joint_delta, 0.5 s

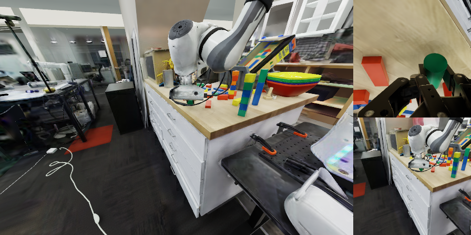R joints 26 15 11 -132 -63 138 127, 484 245 40, 44 -36 -82, 64 77 1, 29. Camera -9 538 250, 82 -34 -47, -41 -91 -6

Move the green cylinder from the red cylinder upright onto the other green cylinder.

R429339513471866480055471
